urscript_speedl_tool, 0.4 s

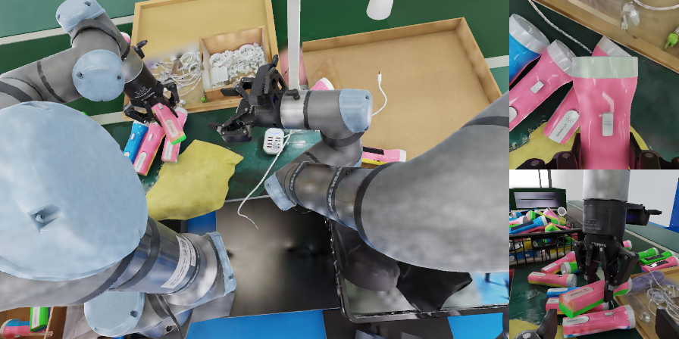R -157 566 396, -93 26 27, 27 0 96, 88. L -309 653 440, 14 99 -8, 86 -8 50, 42. Camera 776, -11 91 39, 99 12 0

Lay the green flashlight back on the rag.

speedl(in_tool([0.001, 0.000, 0.001, 0.00, 0.00, 0.00]), a=5) # right
rq_move(1) # right
speedl(in_tool([-0.035, 0.051, 0.051, 0.16, 0.23, 1.18]), a=5) # left
rq_move(216) # left
